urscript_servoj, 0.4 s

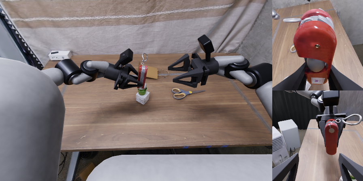R joints 5 46 12 -137 40 25 -79, 421 -70 283, -9 98 -17, 100 9 1, 61. L joints -33 66 -44 -118 37 -4 -52, 452 42 220, 0 -91 -41, -99 6 -13, 31. Torso joints 707. Base. Camera 64 59 571, 69 0 -72, 0 -100 0
servoj([0.0898, 0.8059, 0.2111, -2.3881, 0.6973, 0.4410, -1.3804]) # right
rq_move(83) # right
servoj([-0.5799, 1.1544, -0.7626, -2.0583, 0.6398, -0.0764, -0.9048]) # left
rq_move(167) # left
set_torso([0.707])
set_base([0.000, 0.000, 0.0000])

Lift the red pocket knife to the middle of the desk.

rq_move(82) # right
servoj([-0.4530, 1.1615, -0.7762, -2.2069, 0.7853, -0.0537, -0.6944]) # left
rq_move(200) # left
set_base([0.000, 0.000, -0.0006])
